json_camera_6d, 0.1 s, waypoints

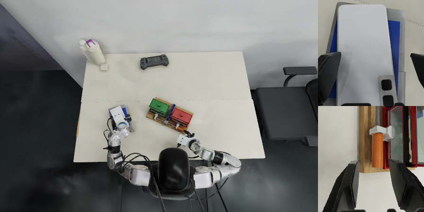R 152 171 1045, -32 -36 87, 34 -91 -25, 33. L -227 70 1031, -25 -34 91, 92 -38 11, 80. Camera 1104, -1 -34 -94
{"right": {"position": [0.152, 0.171, 1.045], "rotation": [-0.883, -0.218, -0.415, 0.341, -0.906, -0.250], "gripper": 0.033}, "left": {"position": [-0.227, 0.070, 1.031], "rotation": [-0.313, -0.860, -0.402, 0.917, -0.384, 0.106], "gripper": 0.080}}

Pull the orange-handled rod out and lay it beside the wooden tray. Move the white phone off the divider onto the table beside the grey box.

{"right": {"position": [0.152, 0.169, 1.045], "rotation": [-0.886, -0.215, -0.412, 0.341, -0.902, -0.263], "gripper": 0.032}, "left": {"position": [-0.238, 0.067, 1.030], "rotation": [-0.330, -0.848, -0.414, 0.895, -0.420, 0.147], "gripper": 0.080}}
